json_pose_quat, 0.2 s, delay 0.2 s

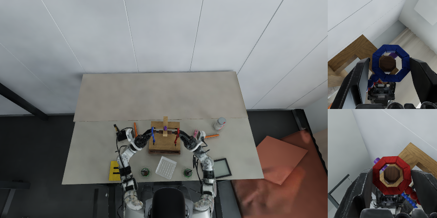R 354 -57 258, 50 72 49, 68 2 -73, 43. L 357 90 263, 50 -70 51, -70 2 72, 43. Camera 78 22 1104, 44 1 -90, 3 -100 1
{"right": {"position": [0.354, -0.057, 0.258], "rotation": [0.715, -0.507, 0.005, -0.482], "gripper": 0.043}, "left": {"position": [0.357, 0.090, 0.263], "rotation": [0.716, 0.496, 0.006, 0.492], "gripper": 0.043}}

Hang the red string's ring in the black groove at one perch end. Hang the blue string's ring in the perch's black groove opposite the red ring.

{"right": {"position": [0.355, -0.039, 0.258], "rotation": [0.710, -0.511, 0.001, -0.485], "gripper": 0.030}, "left": {"position": [0.357, 0.072, 0.261], "rotation": [0.713, 0.501, 0.009, 0.491], "gripper": 0.031}}
